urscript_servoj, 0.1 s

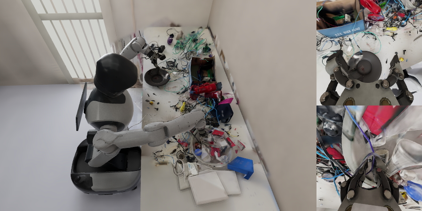R joints 31 -86 -50 -52 56 23 50, 620 -98 44, 34 5 -94, 13 -99 -1, 10. L joints 110 -31 -160 -118 -6 -19 -81, 355 445 241, 74 -31 -59, -39 -92 -2, 121. Camera 270 -693 1184, 3 61 -80, 100 -4 0
servoj([0.5352, -1.5070, -0.8704, -0.9114, 0.9793, 0.3943, 0.8749]) # right
rq_move(235) # right
servoj([1.9229, -0.5410, -2.7841, -2.0520, -0.1129, -0.3320, -1.4138]) # left
rq_move(0) # left

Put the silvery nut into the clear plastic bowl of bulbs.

servoj([0.5329, -1.5080, -0.8695, -0.9109, 0.9814, 0.4029, 0.8722]) # right
rq_move(211) # right
